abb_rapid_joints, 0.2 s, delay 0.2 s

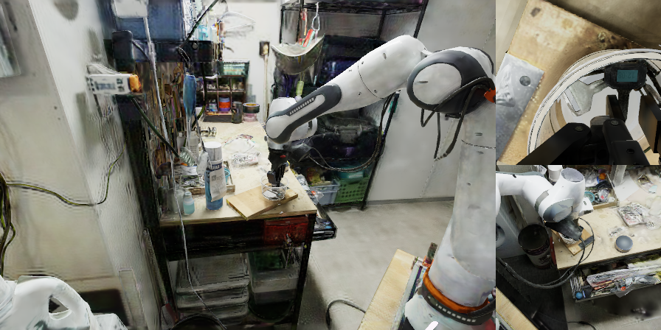R joints 2 12 -7 -116 8 126 -24, 574 -26 60, -4 8 -100, -25 97 8, 20. Camera 87 641 560, 62 -65 -44, -72 -70 1
MoveAbsJ [2.3,11.6,-6.7,-116.4,8.2,126.1,-24.1], vmax, fine, tool0;
g_MoveTo 19.7;

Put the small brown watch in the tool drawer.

MoveAbsJ [2.2,13.8,-6.4,-116.4,9.0,129.1,-24.7], vmax, fine, tool0;
